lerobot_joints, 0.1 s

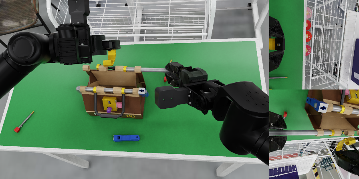R joints -60 -68 82 -118 -10 22 18, 540 -152 200, 61 50 -61, 71 -1 71, 14. L joints -67 26 -63 -83 124 37 70, 615 40 234, 55 -13 -82, -3 -99 14, 27. Camera 157 -198 915, 40 19 -90, 10 -98 -16
{"right_j1.pos": -60.5, "right_j2.pos": -67.9, "right_j3.pos": 81.6, "right_j4.pos": -118.1, "right_j5.pos": -9.9, "right_j6.pos": 21.7, "right_j7.pos": 17.9, "right_grip.pos": 15, "left_j1.pos": -66.6, "left_j2.pos": 26.5, "left_j3.pos": -63.1, "left_j4.pos": -83.1, "left_j5.pos": 124.1, "left_j6.pos": 37.1, "left_j7.pos": 69.9, "left_grip.pos": 28}

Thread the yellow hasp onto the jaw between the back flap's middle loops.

{"right_j1.pos": -60.5, "right_j2.pos": -67.9, "right_j3.pos": 81.6, "right_j4.pos": -118.1, "right_j5.pos": -9.9, "right_j6.pos": 21.7, "right_j7.pos": 17.9, "right_grip.pos": 0, "left_j1.pos": -66.0, "left_j2.pos": 26.1, "left_j3.pos": -63.5, "left_j4.pos": -82.8, "left_j5.pos": 123.2, "left_j6.pos": 36.5, "left_j7.pos": 69.1, "left_grip.pos": 0}
